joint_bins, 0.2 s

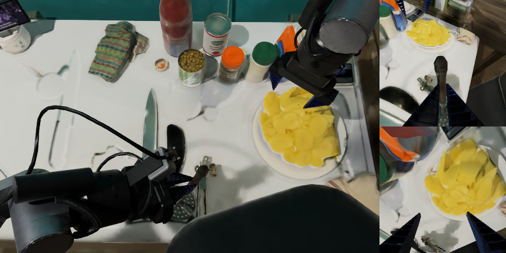R joints -74 -83 60 -105 -99 86 4, 345 -293 142, -1 0 -100, -79 -61 1, 82. L joints -63 84 -63 -143 103 28 104, 214 -3 193, -2 -82 -57, -97 -12 21, 14. Camera 153 19 788, 28 -9 -96, -30 -96 0

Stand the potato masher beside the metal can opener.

128 128 128 128 128 128 128 203 157 91 121 133 94 101 156 0
